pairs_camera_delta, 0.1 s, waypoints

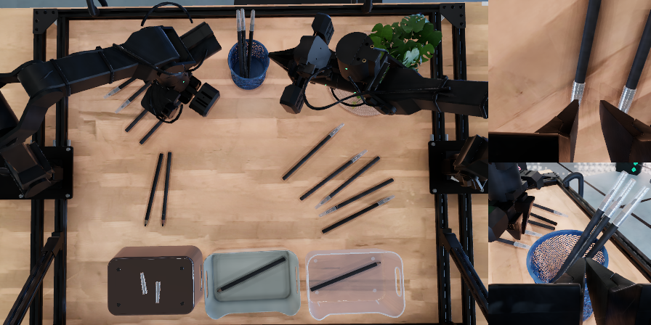R 60 -211 737, -85 -34 41, 39 -92 4, 0. L -139 -169 835, 0 4 100, -82 -57 3, 15. Camera 859, -1 -4 -100

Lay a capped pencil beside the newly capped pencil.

R: position x=+0 y=-1 z=+0 rotation rx=-0.5 ry=-0.2 rz=+0.4 | L: position x=-25 y=-21 z=-4 rotation rx=-0.6 ry=-1.3 rz=-38.4 grip=-1
